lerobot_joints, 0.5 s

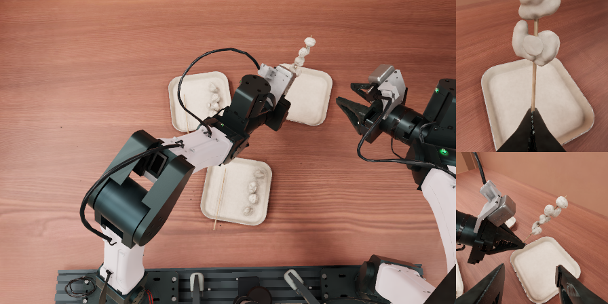R joints -13 73 41 -2 -52 -28, 350 -198 213, 67 65 -35, 69 -73 -2, 43. L joints -38 117 62 24 6 -3, 418 -90 90, 61 -61 -51, -65 -75 12, 1. Camera 19 28 894, 31 1 -95, -2 -100 -2
{"right_j1.pos": -12.5, "right_j2.pos": 73.5, "right_j3.pos": 40.9, "right_j4.pos": -2.5, "right_j5.pos": -52.0, "right_j6.pos": -27.9, "right_grip.pos": 48, "left_j1.pos": -37.7, "left_j2.pos": 117.2, "left_j3.pos": 62.4, "left_j4.pos": 23.8, "left_j5.pos": 6.4, "left_j6.pos": -3.2, "left_grip.pos": 1}

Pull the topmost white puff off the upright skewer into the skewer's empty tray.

{"right_j1.pos": -11.1, "right_j2.pos": 81.3, "right_j3.pos": 44.0, "right_j4.pos": 6.6, "right_j5.pos": -56.8, "right_j6.pos": -25.5, "right_grip.pos": 48, "left_j1.pos": -33.7, "left_j2.pos": 125.4, "left_j3.pos": 56.4, "left_j4.pos": 58.6, "left_j5.pos": 16.7, "left_j6.pos": -0.4, "left_grip.pos": 0}
